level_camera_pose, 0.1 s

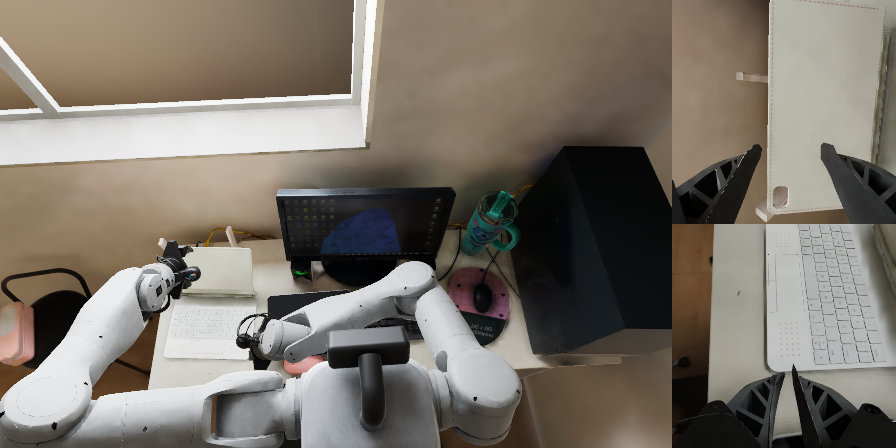R -249 1118 215, -51 86 8, 9 -3 100, 13. L -403 982 429, 9 77 63, 2 63 -78, 56. Camera 1176, -1 88 48, 100 1 0
R438780304449586508509497600013 L399745357509577563502563422056

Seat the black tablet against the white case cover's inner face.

R447773310455589507500492600025 L404750346513581558511557418049
